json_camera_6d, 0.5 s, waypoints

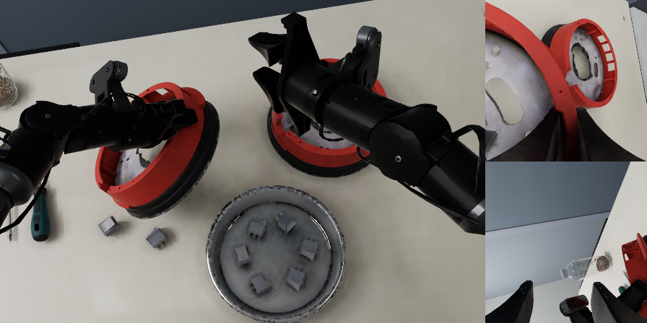R 24 -134 614, -60 -52 60, 12 69 72, 44. L -90 -68 749, 69 -20 70, 65 -26 -71, 13. Camera 852, -4 -43 -90
{"right": {"position": [0.024, -0.134, 0.614], "rotation": [0.788, -0.508, 0.349, 0.124, 0.685, 0.718], "gripper": 0.044}, "left": {"position": [-0.090, -0.068, 0.749], "rotation": [-0.322, -0.946, 0.046, 0.651, -0.257, -0.714], "gripper": 0.013}}

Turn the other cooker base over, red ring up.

{"right": {"position": [0.024, -0.134, 0.614], "rotation": [0.787, -0.509, 0.350, 0.125, 0.686, 0.717], "gripper": 0.044}, "left": {"position": [-0.103, -0.038, 0.817], "rotation": [0.263, -0.926, -0.272, 0.775, 0.370, -0.512], "gripper": 0.000}}
